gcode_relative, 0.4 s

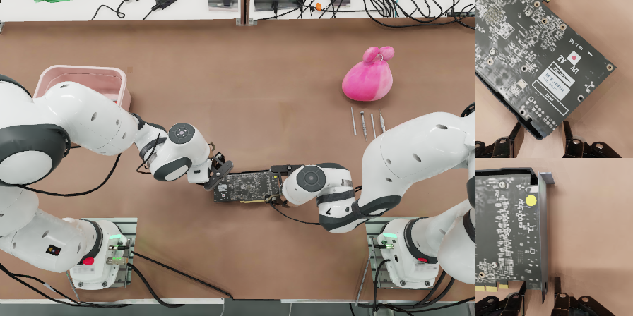R 129 -109 18, -1 10 -99, 6 -99 -10, 26. L 234 133 19, -8 -18 -98, -72 70 -7, 44. Camera -44 38 1051, 32 1 -95, 0 -100 -1

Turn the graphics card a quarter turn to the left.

T1 G91 G1 X0.3 Y0.5 Z-0.3 A0.0 B0.0 C0.0 S26.4
T2 G91 G1 X0.6 Y-0.5 Z0.2 A0.0 B0.0 C0.0 S44.0
